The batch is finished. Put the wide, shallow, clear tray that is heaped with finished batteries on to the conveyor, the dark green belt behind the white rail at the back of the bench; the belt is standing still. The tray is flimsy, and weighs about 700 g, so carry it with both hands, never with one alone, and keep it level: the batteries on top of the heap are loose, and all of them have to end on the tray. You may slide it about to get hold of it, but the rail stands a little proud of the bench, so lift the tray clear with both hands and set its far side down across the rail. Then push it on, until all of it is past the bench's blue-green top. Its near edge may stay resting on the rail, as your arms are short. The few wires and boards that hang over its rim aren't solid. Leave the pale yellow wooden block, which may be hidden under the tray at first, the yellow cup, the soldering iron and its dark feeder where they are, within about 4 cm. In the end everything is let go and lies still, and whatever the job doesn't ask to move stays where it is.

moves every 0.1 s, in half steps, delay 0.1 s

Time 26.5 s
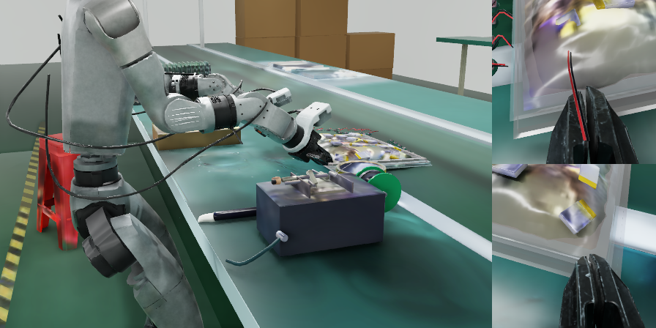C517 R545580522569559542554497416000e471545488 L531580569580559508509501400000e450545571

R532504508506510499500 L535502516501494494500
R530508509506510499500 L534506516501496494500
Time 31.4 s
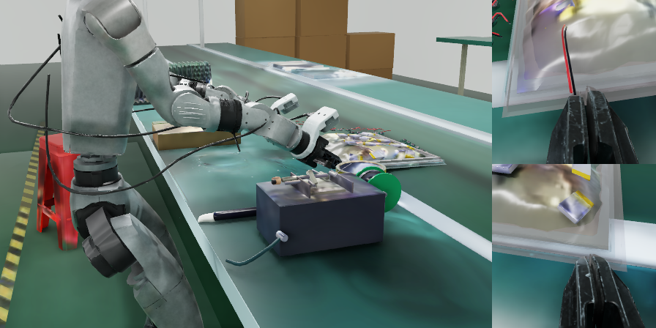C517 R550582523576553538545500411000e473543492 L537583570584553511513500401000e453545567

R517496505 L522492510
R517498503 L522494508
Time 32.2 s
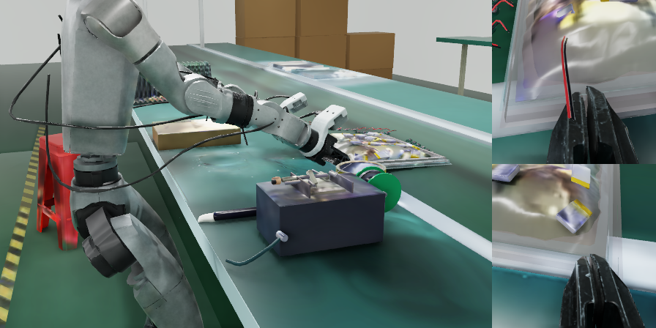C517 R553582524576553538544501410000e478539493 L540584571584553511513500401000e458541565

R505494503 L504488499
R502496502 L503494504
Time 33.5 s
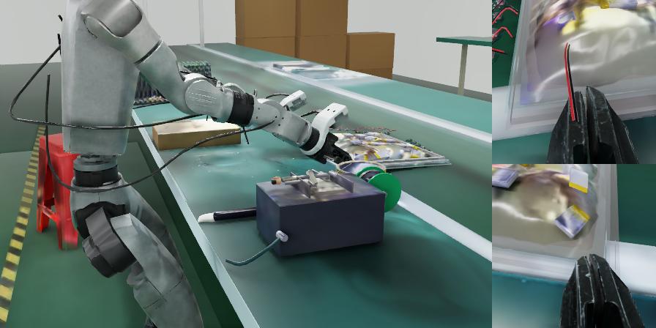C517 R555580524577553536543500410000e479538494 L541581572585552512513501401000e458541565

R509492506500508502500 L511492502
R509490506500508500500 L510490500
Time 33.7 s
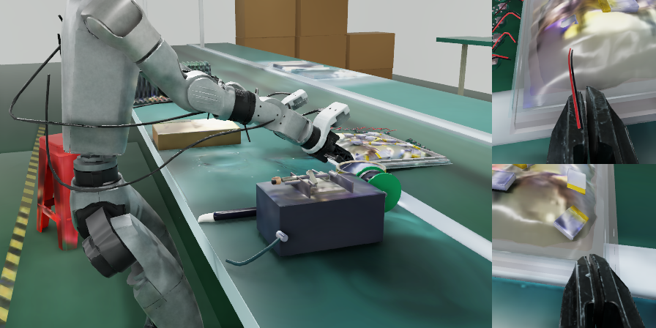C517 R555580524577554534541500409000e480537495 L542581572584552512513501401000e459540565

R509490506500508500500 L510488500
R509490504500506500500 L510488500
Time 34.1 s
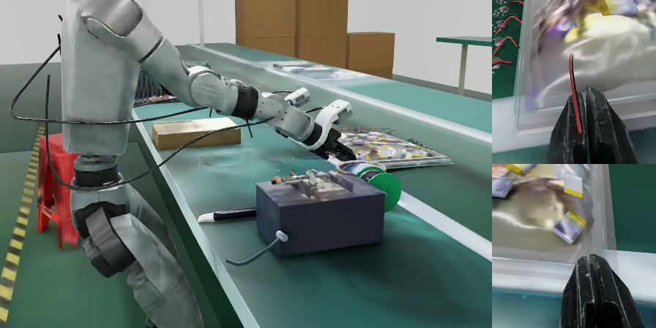C517 R557578525578553531538500407000e481535496 L543580573584553512513501401000e461538565

R502504502 L510494498
R502504500 L508496499
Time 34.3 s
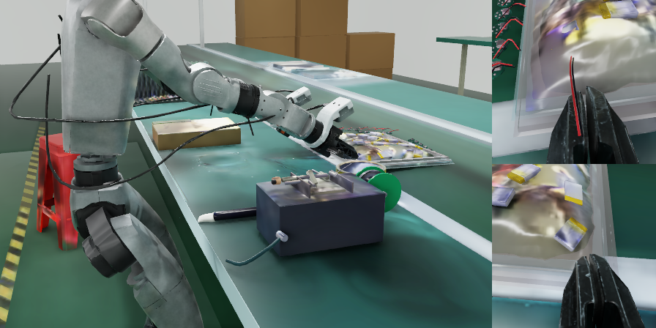C517 R558578525579554530536500407000e482534497 L544580573584553512513501401000e461538565

L504498497
R500502498 L501502496
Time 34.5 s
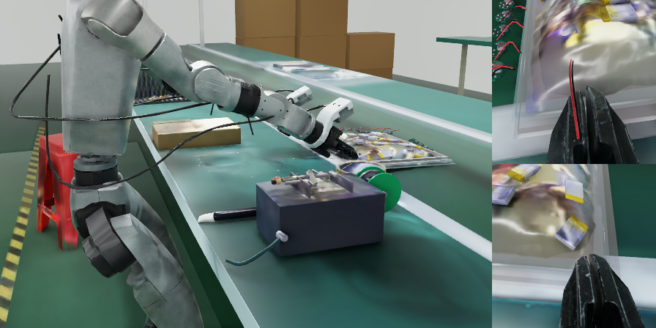C517 R558579526578554530536500407000e482533497 L544579573584552512513501401000e462537565

R491506496 L491506494
R482510493 L482512491
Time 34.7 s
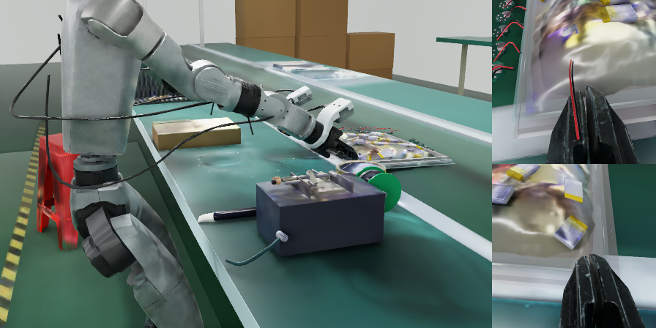C517 R557579525579554530536500407000e482534497 L544579573585552512513501401000e461538565

R477510494 L477514488
R479508496 L482508491
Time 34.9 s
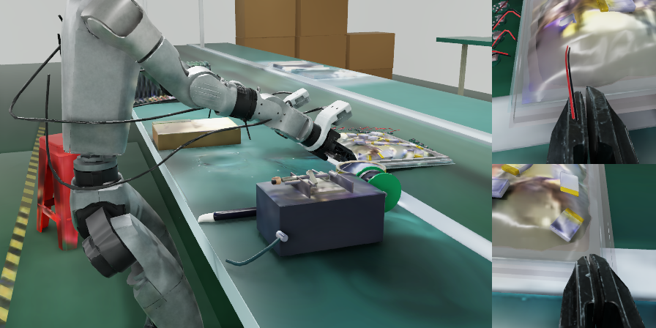C517 R555581524579555529534501406000e479537496 L542581572585552511513500401000e459540565

R490496502 L489504494
R497496505 L495500495
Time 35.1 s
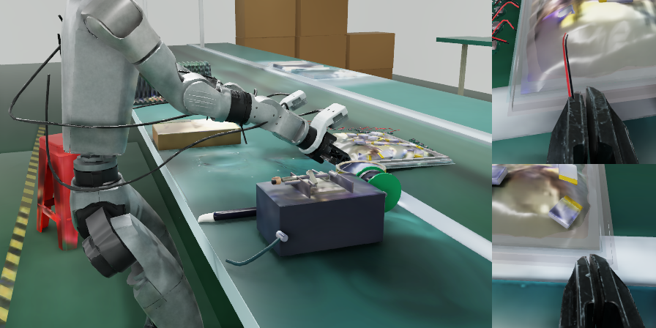C517 R554581523579554529534502406000e477539495 L541581571585552511513501401000e458541566

R497500505
R497504505 L498504500
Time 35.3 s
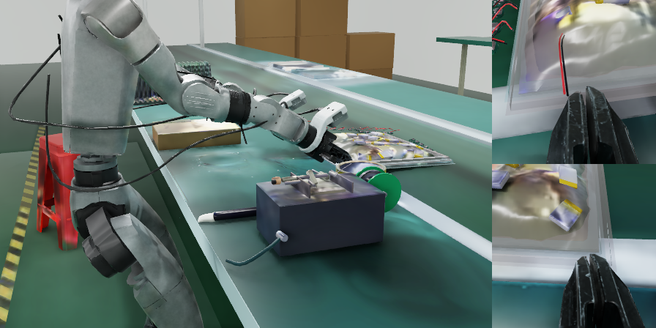C517 R554580523579554529534501406000e477539495 L541581571585551511512501401000e457541566

R497504505 L496506501
R497504505 L496506501
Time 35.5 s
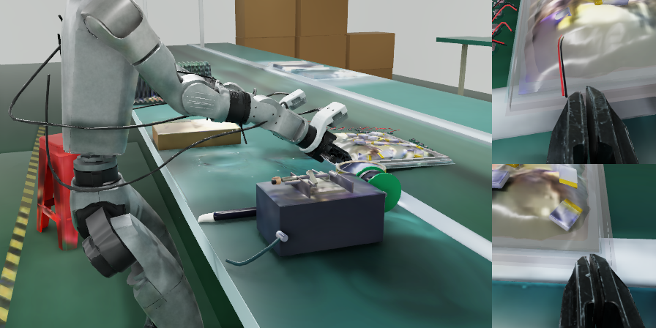C517 R554581523579554529534501406000e477539495 L541581571585552511513501401000e457542566

R498500502
hold
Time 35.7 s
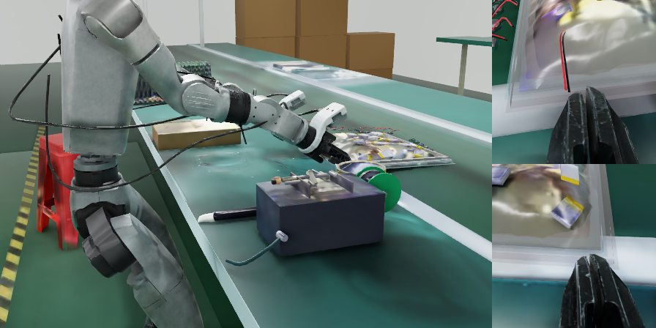C517 R554581524579554530535501406000e477539495 L541582571585552511513500401000e457542566

hold
hold
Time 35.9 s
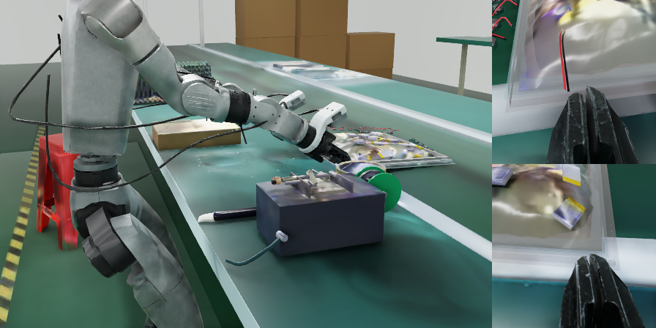C517 R554580524579554530535501406000e477539495 L541582571585552511513500401000e457542566

hold
R489498496498494500500 L489496498
R480494490496488501500 L481492495
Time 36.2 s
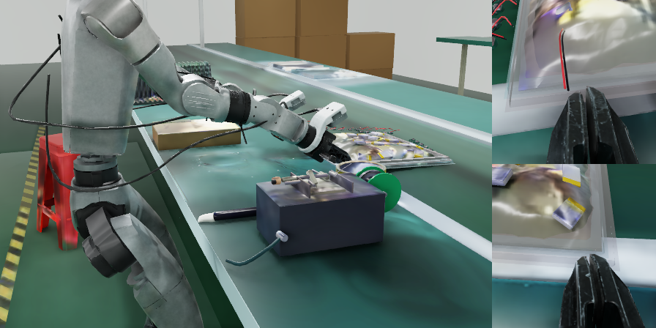C517 R553581524578554530536500407000e476540495 L540582571585552511513500401000e456542566

R466480482492476499540 L464480490500500500540
R458466479489468498540 L456468484500500500540
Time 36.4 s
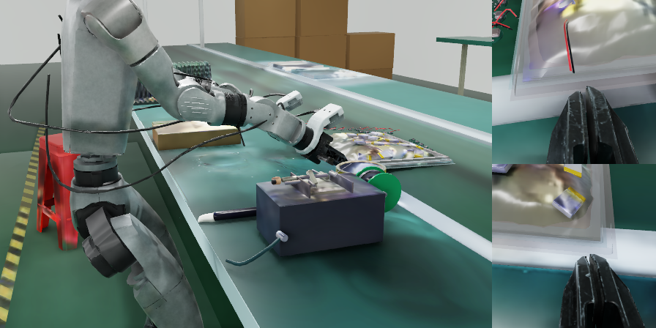C517 R550581522576555534541499409009e473543492 L537581571584553512513500401010e453544568

R459452475489460496540 L454454482500502498540
R460446481489456496530 L460446483500502498530
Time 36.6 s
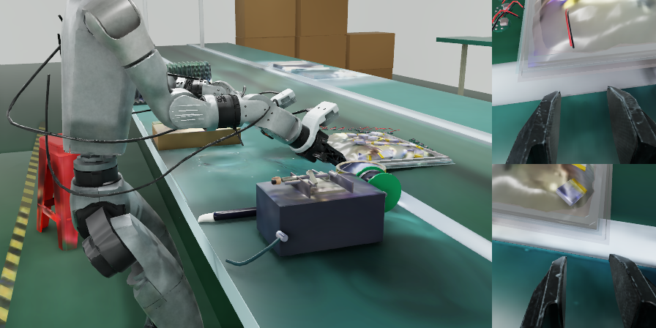C517 R547577519572556540551496414043e471545488 L532579570584553511513501401043e448546569

R468444483489456498517 L468440492500500498517
R473444487490458500507 L475440495500500498507
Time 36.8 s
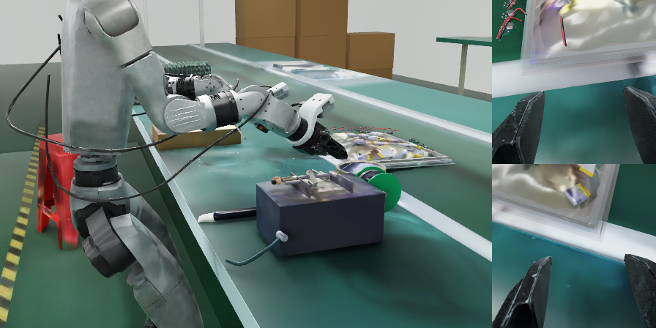C517 R544572517567557548562492422059e470545482 L529574569585552511512501401059e446547571

R484456489492470501500 L484452499
R490468492494478503500 L490464502
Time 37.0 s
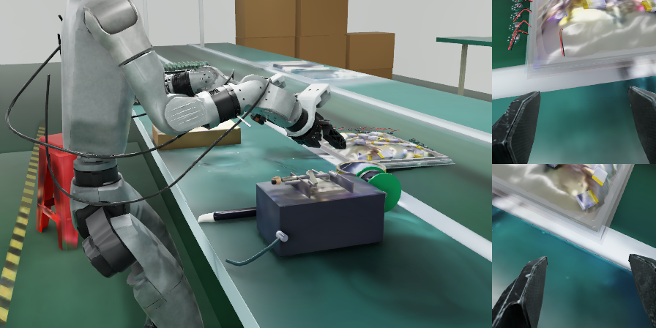C517 R543569516563558552569489428059e471544479 L528570568585551510512501401059e445547572

R495480497498488502500 L495482505
R499490494 L499490506
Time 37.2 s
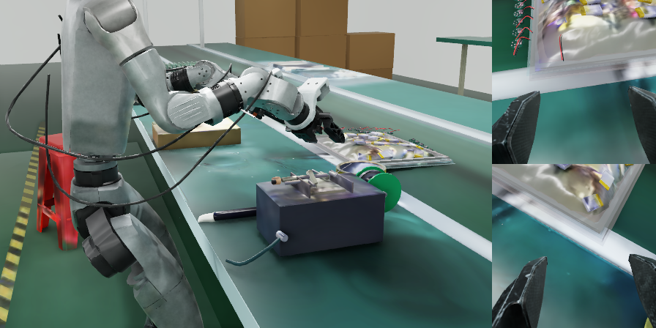C517 R542566516559560555574488434059e473543477 L527567568585552510511501401059e445547572

R499496496 L501494508
R503496495 L501496508
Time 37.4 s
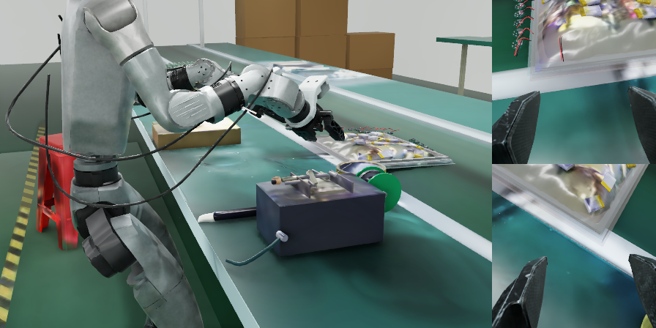C517 R541566517558560555575488435059e473543477 L527567568585552510511501401059e445547572

R503498493 L501498506
R503498493 L501496506
R505498493 L501498506
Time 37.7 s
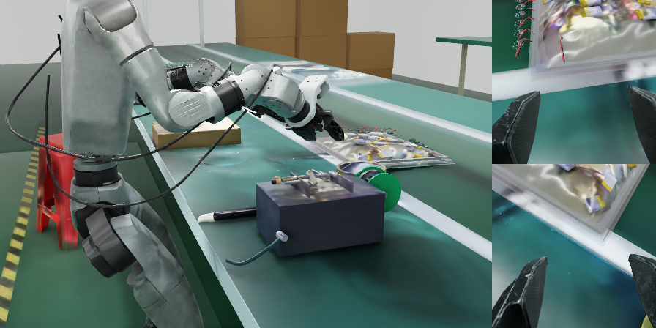C517 R541566517558560555575488435059e473543477 L527567568585552510512501401059e445547572

R503498493
R503500495
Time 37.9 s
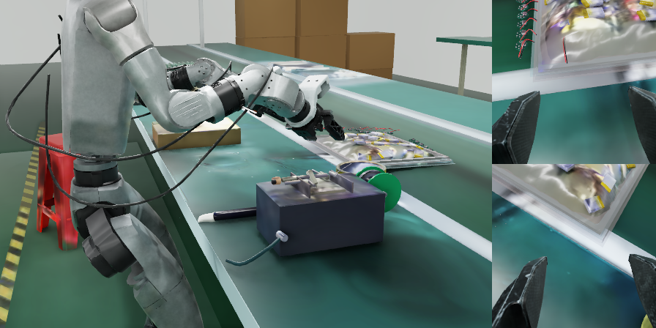C517 R542565516558560556575489434059e473543477 L527566568585552511512501401059e445547572

hold
hold
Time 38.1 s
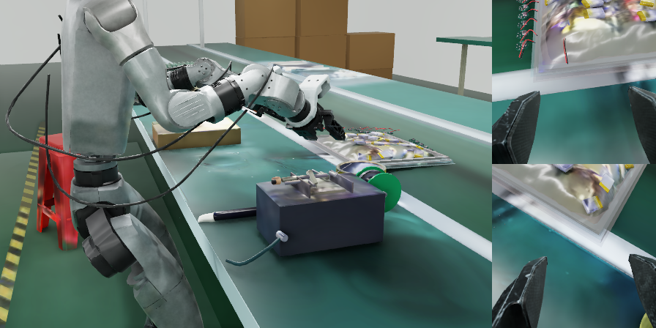C517 R542566516558560555574489434059e473543477 L527566568585552511512501401059e445547572

hold
hold
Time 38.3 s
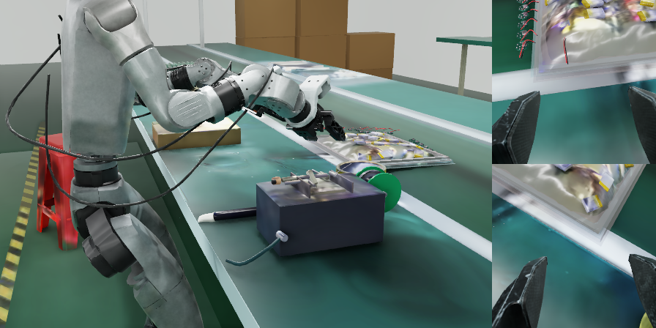C517 R542566516558560555574489434059e473543477 L527566568585552511512501401059e445547572

hold
hold
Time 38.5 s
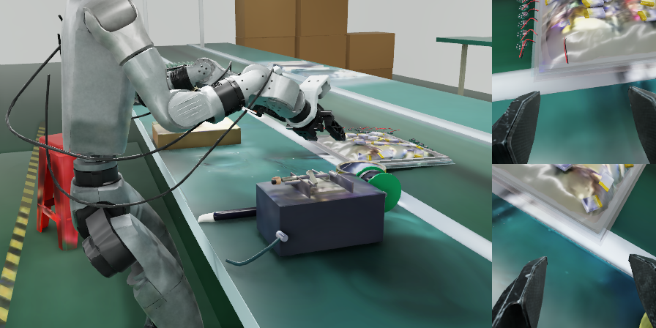C517 R542566516558560555574489434059e473543477 L527567569585552511513501401059e445547572

hold
hold
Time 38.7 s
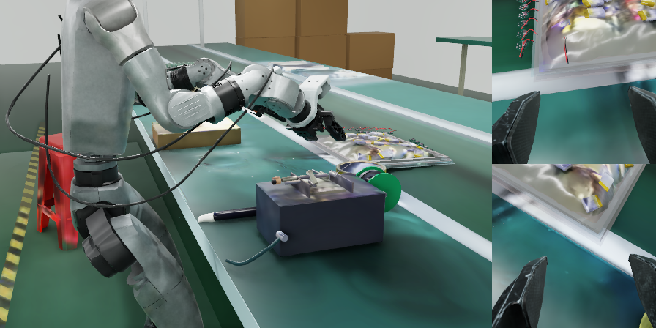C517 R542566516558560555574489434059e473543477 L527567569585552511513501401059e445547572

hold
hold
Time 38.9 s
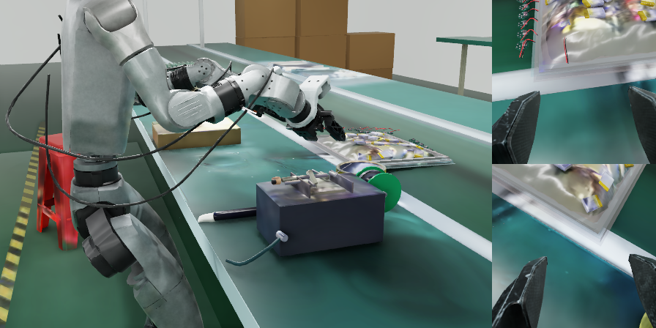C517 R542566516558560555574489434059e473543477 L527567569585552511513500401059e445547572

hold
hold
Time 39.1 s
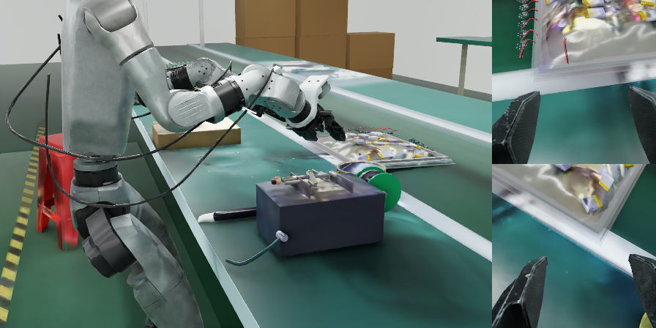C517 R542566516558560555574489434059e473543477 L527567569585552511513500401059e445547572

hold
hold
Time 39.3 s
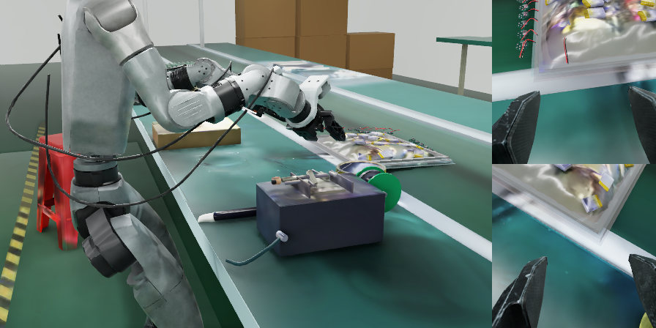C517 R542566516558560555574489434059e473543477 L527567569585552511513500401059e445547572

done
